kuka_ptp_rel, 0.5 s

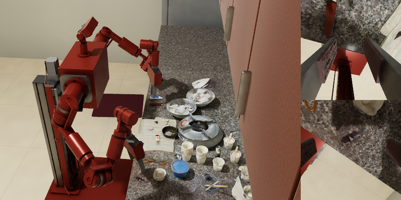R joints 155 -49 -105 -114 79 140 12, 316 -405 105, 21 5 -98, 60 -80 9, 94. L joints -144 -89 146 -114 -64 123 -112, 334 169 107, -3 -12 -99, 34 -94 10, 35. Camera 495 -1560 1254, -8 82 -56, 99 10 0

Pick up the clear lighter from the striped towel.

L: PTP_REL {A1 -11.26, A2 -9.91, A3 -6.52, A4 12.19, A5 -6.89, A6 2.97, A7 -18.37}
